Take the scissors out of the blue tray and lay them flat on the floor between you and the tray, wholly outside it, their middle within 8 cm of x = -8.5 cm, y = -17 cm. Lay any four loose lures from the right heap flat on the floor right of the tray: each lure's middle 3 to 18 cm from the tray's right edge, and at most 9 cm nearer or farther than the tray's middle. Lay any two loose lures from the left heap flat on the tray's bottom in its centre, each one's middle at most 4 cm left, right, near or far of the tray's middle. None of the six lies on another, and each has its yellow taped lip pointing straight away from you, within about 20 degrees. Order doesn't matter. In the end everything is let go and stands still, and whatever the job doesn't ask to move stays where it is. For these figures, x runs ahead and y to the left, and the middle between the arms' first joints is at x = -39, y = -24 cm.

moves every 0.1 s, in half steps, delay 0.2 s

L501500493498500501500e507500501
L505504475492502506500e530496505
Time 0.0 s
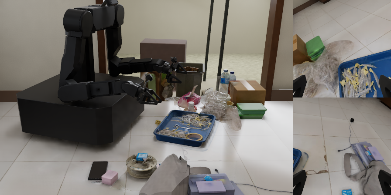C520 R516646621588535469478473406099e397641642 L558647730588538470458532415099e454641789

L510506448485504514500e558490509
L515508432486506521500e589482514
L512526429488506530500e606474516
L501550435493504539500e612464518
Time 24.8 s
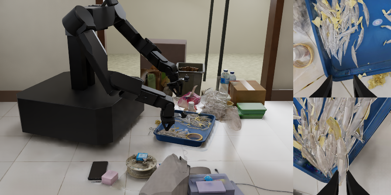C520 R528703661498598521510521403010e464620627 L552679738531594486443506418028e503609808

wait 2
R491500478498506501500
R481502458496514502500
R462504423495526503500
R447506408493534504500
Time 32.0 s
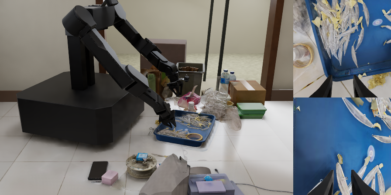C520 R542717700549584524586457473023e478618657 L552679738531594486443506418028e503609808

R501508493
R502504495
R501502497
R500500500500500500500
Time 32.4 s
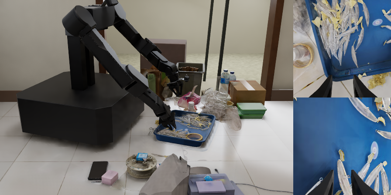C520 R542719699549584523586457473023e478618659 L552679738531594486443506418028e503609808

R500500500500500500500
R503496510
R501496506
R501496506
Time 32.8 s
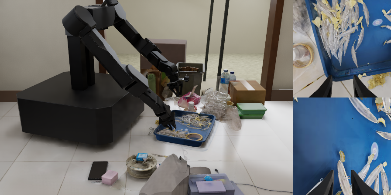C520 R542719699549584524586457474023e478618660 L552679738531594486443506418028e503609808

R502498504
R502498504
R502498499501500497483
R503500496501502497483
R501494493499502498495
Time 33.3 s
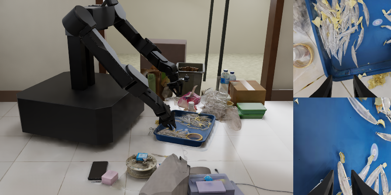C520 R542719700549584524586457474018e478618660 L552679738531594486443506418028e503609808

R496488493500502500506
R500454496502500499505
R503426483
R512414487505500497500
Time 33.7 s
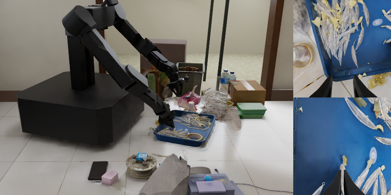C520 R540716701549585522586457475003e478618655 L552679738531594486443506418028e503609808

R518418500506498495500
R510452506505498497500
R503480501
R505494484
